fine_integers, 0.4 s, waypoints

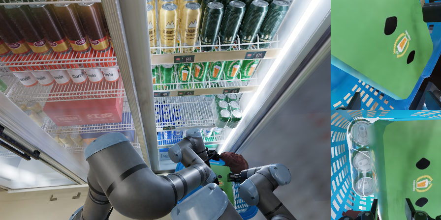R 316 -351 -50, 18 23 -96, 17 95 26, 41. L 283 -224 -63, -65 -28 -71, -54 -49 69, 87. Camera 73 2 890, 60 0 -80, -1 -100 0
31573,-35079,-5020,2888,29486,3683,4058,28284,-22397,-6315,22032,-10980,-6544,8747

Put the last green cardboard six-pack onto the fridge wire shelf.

33073,-35087,-6520,8232,27465,4527,8759,29890,-21206,-6915,21982,-9351,-5533,8745
